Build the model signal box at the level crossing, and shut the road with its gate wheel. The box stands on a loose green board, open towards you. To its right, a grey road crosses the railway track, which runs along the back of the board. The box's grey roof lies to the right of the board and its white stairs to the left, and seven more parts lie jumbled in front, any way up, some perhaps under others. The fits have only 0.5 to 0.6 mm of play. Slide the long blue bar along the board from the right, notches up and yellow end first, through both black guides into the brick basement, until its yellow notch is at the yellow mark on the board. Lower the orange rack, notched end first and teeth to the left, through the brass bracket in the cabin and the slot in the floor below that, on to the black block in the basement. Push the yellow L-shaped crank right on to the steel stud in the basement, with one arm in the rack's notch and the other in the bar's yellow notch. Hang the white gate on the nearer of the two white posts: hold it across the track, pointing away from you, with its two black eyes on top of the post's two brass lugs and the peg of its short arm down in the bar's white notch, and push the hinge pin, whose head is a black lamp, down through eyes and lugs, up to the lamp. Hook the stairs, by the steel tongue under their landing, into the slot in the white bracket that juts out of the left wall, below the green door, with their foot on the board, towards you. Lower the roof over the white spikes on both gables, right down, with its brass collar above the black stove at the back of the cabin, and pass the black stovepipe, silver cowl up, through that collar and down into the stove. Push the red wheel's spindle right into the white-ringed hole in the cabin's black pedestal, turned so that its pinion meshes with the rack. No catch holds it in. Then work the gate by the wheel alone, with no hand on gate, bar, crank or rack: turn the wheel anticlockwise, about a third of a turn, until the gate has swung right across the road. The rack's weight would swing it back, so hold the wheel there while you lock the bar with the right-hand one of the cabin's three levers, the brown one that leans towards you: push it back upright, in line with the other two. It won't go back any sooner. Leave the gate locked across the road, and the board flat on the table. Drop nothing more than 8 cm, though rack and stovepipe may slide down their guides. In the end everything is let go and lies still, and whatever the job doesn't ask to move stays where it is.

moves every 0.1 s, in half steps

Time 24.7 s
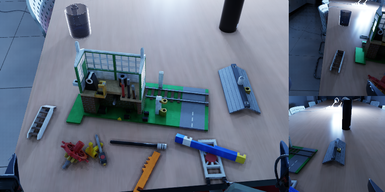C546 R575612332489508599599504511087 L428618325496513599600495504087

R496498500496498502500 L506496500496502498500
R492496499492498503500 L510494499492504497500
R480486501481494507500 L522484500484508495500
R472478502475494510500 L532478500477510492500
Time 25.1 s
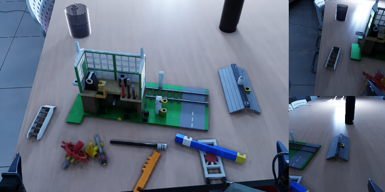C546 R572612332486517597599507514087 L432616325501521598600493501087

R464476501467494510500 L542472501470512494500
R462480503461494507500 L544472501466512494500
R458480505460494505500 L548474503464512497500
R452482504458496503500 L552476504462512499500
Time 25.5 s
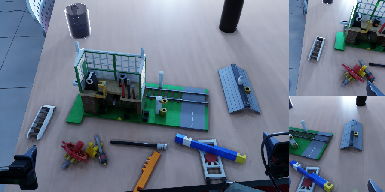C546 R563607333479540589598514517087 L442610326512542590599490492087

R446482504458496497500 L556478504462512503500
R444484504458498493500 L558478504463512507500
R440486504463498489500 L560482504465512511500
R444490502467500488500 L554486502469510512500
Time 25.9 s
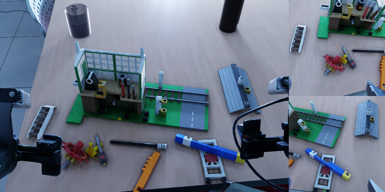C546 R551604335479563575598512517087 L454605327517562576598492484087

R460492499477502488500 L538492501477506510500
R470496498483502489500 L530494498483504511500
R472494498487502489500 L526494498487504509500
R474494498489500491500 L522494500489504507500
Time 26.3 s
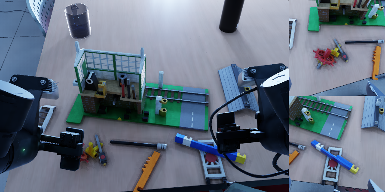C546 R543604334484573567598506517087 L461604327516572568598496480087

R480494499492500493500 L516496499492502505500
R484496499494502494500 L514496499494500506500
R490496499496502496500 L508496499496500506500
R492494499496502496500 L508496501
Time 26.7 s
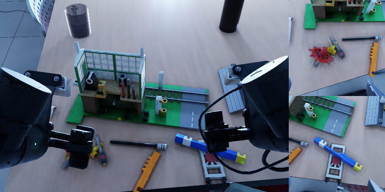C546 R540603334486576564598503517087 L464603327515575565598499479087

R490494499496502496500 L508496501498500504500
R488496499496500496500 L510496501496502504500
R490496499496500496500 L508496499496502504500
R494494500 L504498498
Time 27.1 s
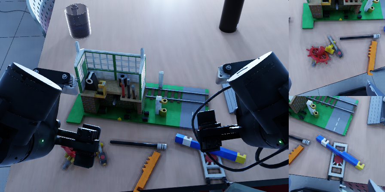C546 R538603334487578562598502518087 L466603327515576563597500477087

R500494500
R502494500
R502496500
R502496502
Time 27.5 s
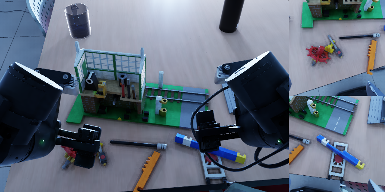C546 R537603334488578561598501518087 L466603327515577563597500477087

R502496502
R502496500
hold
hold
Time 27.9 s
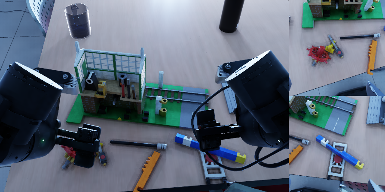C546 R538603334488578561598501518087 L466603327514577563597500477087

hold
hold
R496506504498496498460 L506500502504502502500
R491514507496492498460 L512502503508504503500
R479530515490482499467 L528504506518510501500
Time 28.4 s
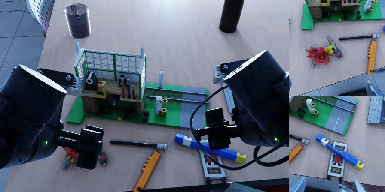C546 R537604335488579560598500520048 L468603327515575565597502476087

R470542520484474499486 L537504509526514502500
R464556523480464501495 L550500506534516500500
R464560525480460503500 L554496504538518499500
R464558527483456507500 L554494496540518497500
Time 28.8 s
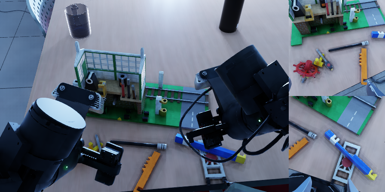C546 R532615340478586546593504538040 L477605326522561576593509466087

R466558528485454509500 L555490490540516495500
R470554528489454513500 L550490478541514491500
R472552526491454515500 L544488471543512489500
R476548526495454520500 L535486466539510487500
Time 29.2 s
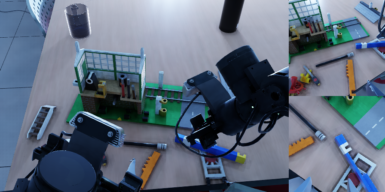C546 R528626346462587531580514559040 L486606321533540585590515459087

R480544525498454522500 L527486466533508486500
R484538525502456526500 L516488473525506488500
R486534523504458526500 L507490482517502489500
R489520511505472520500 L503490492509500493500
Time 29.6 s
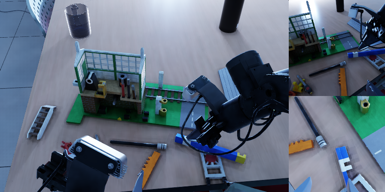C546 R527634351446581520562524574040 L489605316538526589589515457087

R493514508507474521500 L500494498
R495512512506474523500
R499516512507476521500
R496506502505482514500
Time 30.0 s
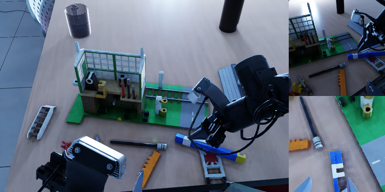C546 R528637354436575515551526582040 L489604316538525589589515458087

R494500502505484516500
R498504502505486516500
R500506504507486517500
R498504504507486517500
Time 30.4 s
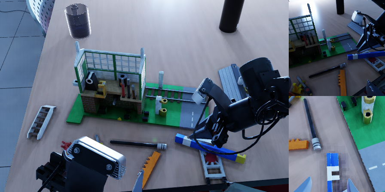C546 R529638356430570514544527586040 L489604316538524589589514458087

R496502498503488514500
R498500498503488514500
R498500498505488514500
R498498498503492510500
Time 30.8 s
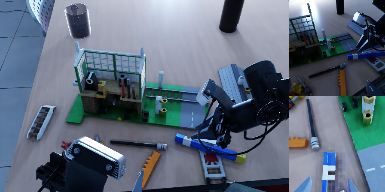C546 R530639357426566512539527588040 L489604316538524589589514458087

R494494496503494508500
R494496494499496508500
R495496492499496508500
R495496492500496506500
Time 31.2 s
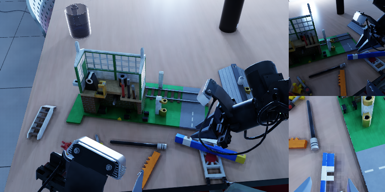C546 R529639357425565512538526589040 L489604316538524589589514458087

R495496492500496506500
R496496494
R496498496
hold
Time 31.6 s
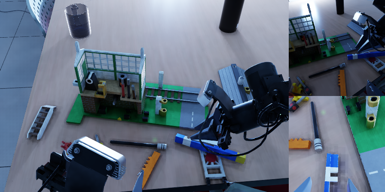C546 R529639356424564511536527589040 L489604316538524589589514458087

hold
hold
R492506501
R486512505
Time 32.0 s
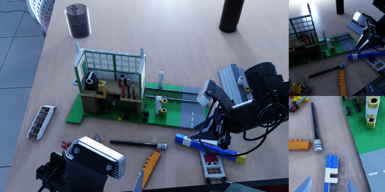C546 R528639356423563511535527590040 L489604316538524589589514458087

R475522506
R475526506
R479524507500502500500
R485522507
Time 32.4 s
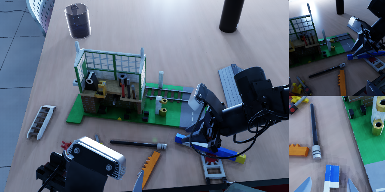C546 R524642357422562511534527590040 L489604316538524589589514458087

R487520507
R490516505
R490516505
R490516505
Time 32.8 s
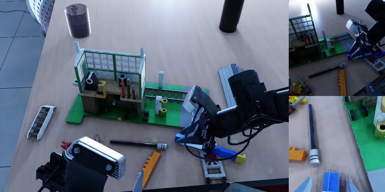C546 R521645357422562511534527590040 L489604316538524589589514458087

R492516505
R494512506
R498510506
R500506506
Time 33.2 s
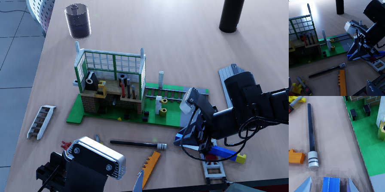C546 R520646357422562511534527590040 L489604316538524589589514458087

R502506504
R502506504
R502504504
R502504504
R502504504
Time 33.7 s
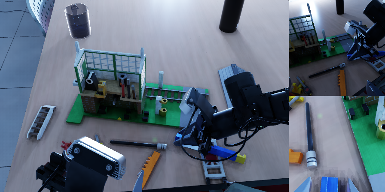C546 R520646358423563511535527590040 L489604316538524589589514458087

hold
hold
hold
hold
R500500500502502500461 L500500500500500500460
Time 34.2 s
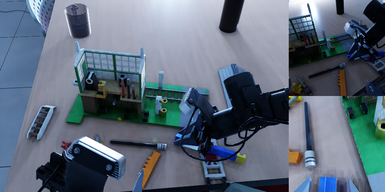C546 R520647358423563512536527590032 L489604316538524589589514458080

R500500500502500500461 L500500500500500500460
R500500498500500500476 L500500500500500500463
R500498498500500500484 L500500500500500500482
R500500498500500500484 L500500500500500500493
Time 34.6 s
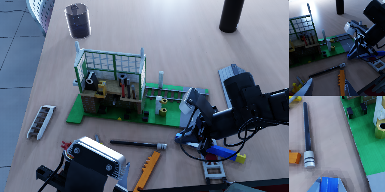C546 R520647358423563512536527589017 L489604316538524589589514458036

R500500500500500500484
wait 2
R500496498
R500492498
R500476500
R500464502
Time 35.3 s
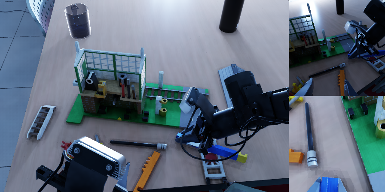C546 R520645358424563512536527589017 L489604316538524589589514458035

R496456504494504498490
R494458504488508495490
R488472503480514493490
R486486503475520490490
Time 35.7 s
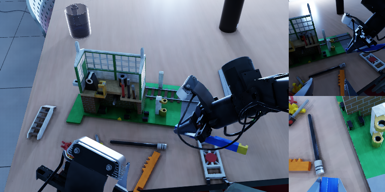C546 R518638359427567511542532585017 L489604316538524589589514458035

R484496503473526486490
R482502503471528486490
R482504503471530486490
R484506503471532486490
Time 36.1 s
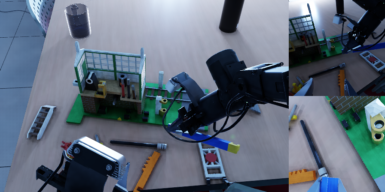C546 R515638359435575511559540570017 L489604316538524589589514458035

R486504503473534484490
R486502501475534484490
R486500499475536484490
R486500499477536484490
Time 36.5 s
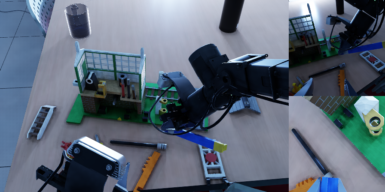C546 R512638359445583512574542553017 L489604316538524589589514458035

R488500499479538484490
R488498497481538483490
R490494497483540483490
R490494495485540485490
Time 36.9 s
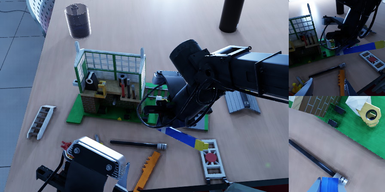C546 R509637358458590514589537527017 L489604316538524589589514458035

R492492495487542485490
R492490495489542483490
R492488495491542483490
R494488494493544485490
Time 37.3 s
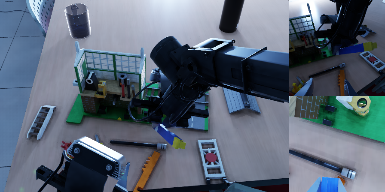C546 R506634357471594517596529502017 L489604316538524589589514458035

R494486494497544486490 L504502506
R494482494499544486490 L507502513
R496482494501542488490 L511502517
R500484494503538488490 L511500517
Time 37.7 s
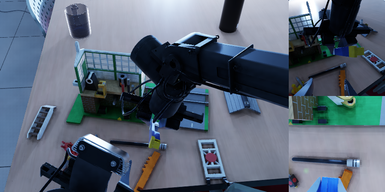C546 R505631355484596523595521478017 L490606318538525589589515458035

R502488496503530490490 L509498515
R500488498503526492490 L509496513
R500488498504524494490 L509496511
R500486498506522494490 L507496511
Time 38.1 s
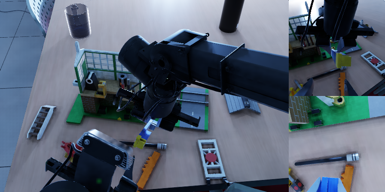C546 R504628354491596527592518465017 L491606320538525589589515458035

R502490500504516494490 L505496508
R502492502504514494490 L506494504
R504494500504514494490 L504494500
R504496500504510496490 L502494500
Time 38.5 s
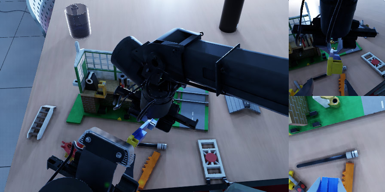C546 R504627354495596529589517458017 L491606321538525589589515458035

R504498504502506498490 L502496500
R504498506 L502496500
R504498506 L502496500
R504498504
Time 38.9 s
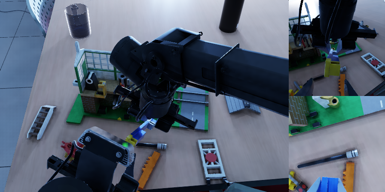C546 R504626354496596529589517457017 L491606321538525589589515458035

R504500504
hold
hold
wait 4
L505500508502502502500
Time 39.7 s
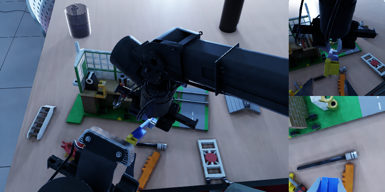C546 R504626354496595530588517456017 L491606321538525589589515458035

L509500515
L512502523
L512502527498500502500
L512502525
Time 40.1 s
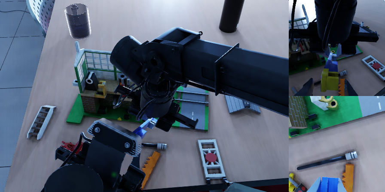C546 R504626354496595530588517456017 L493606325538525589589516457035

L509502517
L505504512
L505502514500500502500
L505502514
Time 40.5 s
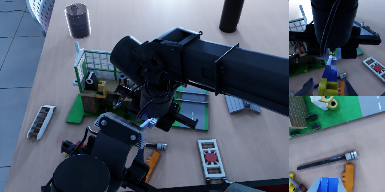C546 R504626354496595530588517456017 L495607328538526589589516457035

L505504514
L505502512
L503502510
L502500506
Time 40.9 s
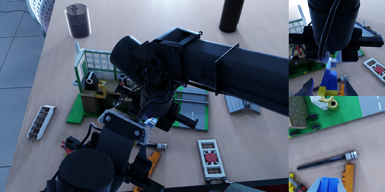C546 R504626354496595530588517456017 L496607330538526589589517457035

hold
hold
hold
hold
L500502500500500500465
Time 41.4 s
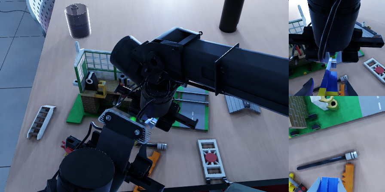C546 R504626354496595530588517456017 L496607331538526589589517457028

L500502500500500500465
L498500500500500500480
L498500500500500500484
L498502500500500500484
L498500500500500500484
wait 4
R500500500500500500519
